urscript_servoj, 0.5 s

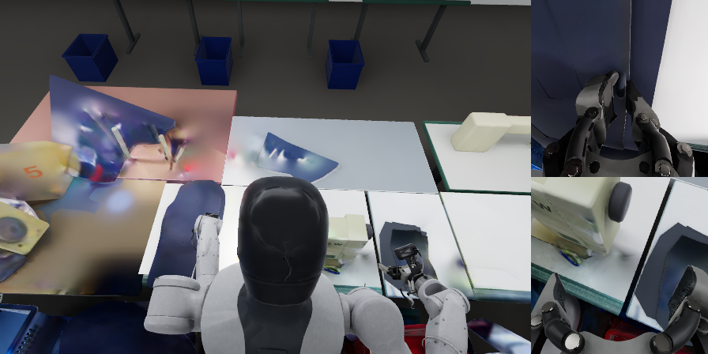R joints -146 -61 148 -121 -34 -43 29, 249 -455 248, 76 29 -58, 37 -93 2, 121. L joints 78 -97 -97 -91 107 -16 -88, 356 305 28, 6 20 -98, -13 -97 -21, 8. Camera -126 8 1301, 57 3 -82, 5 -100 0
servoj([-2.5483, -1.0615, 2.5869, -2.1162, -0.5983, -0.7561, 0.5015]) # right
rq_move(0) # right
servoj([1.3654, -1.6876, -1.7000, -1.5914, 1.8589, -0.2772, -1.5281]) # left
rq_move(238) # left

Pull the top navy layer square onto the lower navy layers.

servoj([1.3487, -1.7638, -1.7093, -1.5745, 1.9404, -0.2565, -1.5171]) # left
rq_move(255) # left
